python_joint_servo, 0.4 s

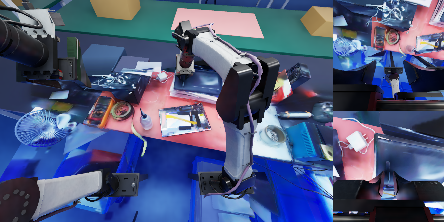R joints 18 130 121 -56 8 17, 493 -87 98, 44 -1 -90, -2 -100 0, 28. L joints 12 86 110 -88 6 10, 273 277 300, 46 0 -89, 0 -100 1, 87. Camera 44 5 542, 48 0 -88, -2 -100 -1
right.servo_j([0.309, 2.274, 2.111, -0.975, 0.143, 0.301])
right.gripper.move(0.028)
left.servo_j([0.212, 1.496, 1.924, -1.531, 0.098, 0.179])
left.gripper.move(0.087)

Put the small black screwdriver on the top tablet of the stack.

right.servo_j([0.271, 2.058, 1.939, -1.011, 0.121, 0.263])
right.gripper.move(0.029)
